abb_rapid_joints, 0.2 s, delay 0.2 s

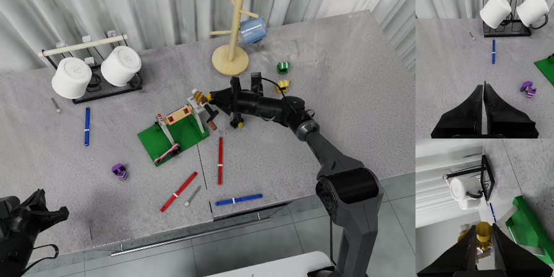R joints 0 127 -94 96 54 -14, 542 -95 104, 50 85 -18, -25 -6 -97, 18. L joints 14 63 -50 -31 30 32, 328 341 178, 82 1 -57, 1 -100 0, 0. Camera 141 -2 759, 39 -7 -92, -20 -98 -1
T_ROB_R: MoveAbsJ [0.0,127.4,-94.0,96.0,54.3,-13.8], vmax, fine, tool0;
T_ROB_R: g_MoveTo 18.0;
T_ROB_L: MoveAbsJ [14.3,62.6,-50.3,-30.8,30.1,32.3], vmax, fine, tool0;
T_ROB_L: g_MoveTo 0.0;

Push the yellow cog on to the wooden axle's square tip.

T_ROB_R: MoveAbsJ [-0.1,128.0,-94.7,96.3,54.7,-13.7], vmax, fine, tool0;
T_ROB_R: g_MoveTo 0.0;
